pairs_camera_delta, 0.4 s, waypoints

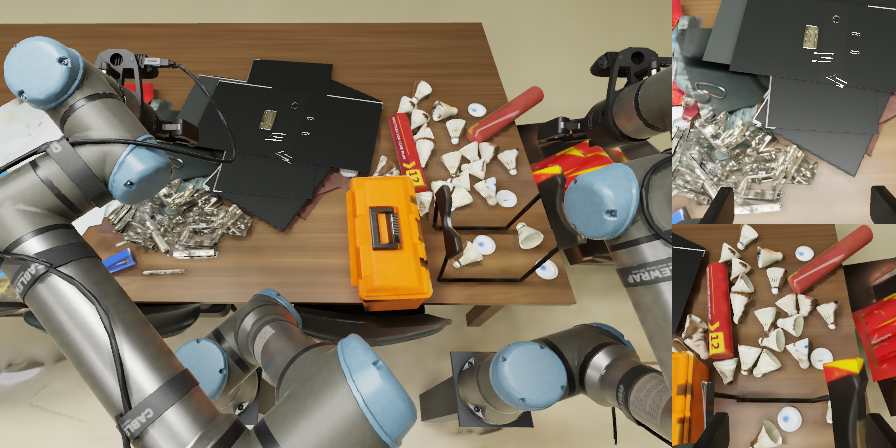R 418 -152 718, 1 1 100, 100 3 -1, 88. L -309 -154 732, 3 1 100, 100 2 -3, 87. Camera 993, -1 -48 -88

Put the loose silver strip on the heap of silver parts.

R: position x=-40 y=-17 z=+32 rotation rx=-0.7 ry=+0.5 rz=-10.7 grip=-12 | L: position x=-20 y=+28 z=+30 rotation rx=-3.0 ry=+3.1 rz=+11.7 grip=-6
